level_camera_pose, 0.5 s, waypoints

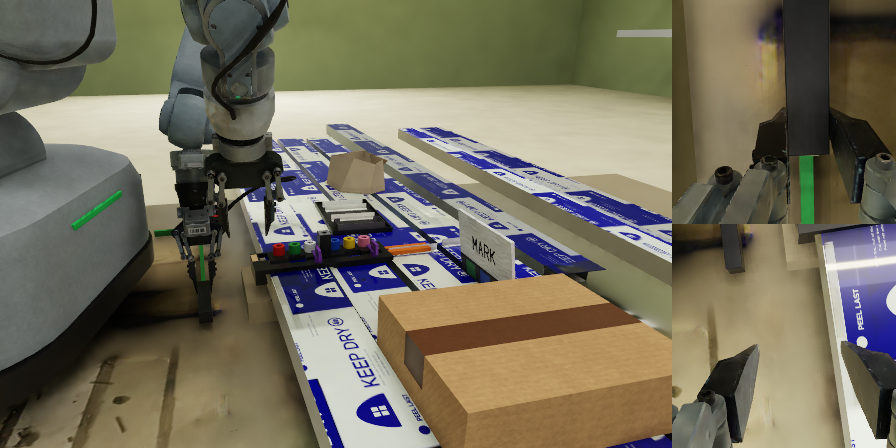R -118 242 645, -7 93 36, 98 0 17, 48. L -238 424 834, 7 96 -26, -97 -1 -26, 22. Camera 448, 0 34 94, 100 0 0
R470561411493593536598500517048 L441606458507596474403499474022

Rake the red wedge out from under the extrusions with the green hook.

L440608458506596474403499474000
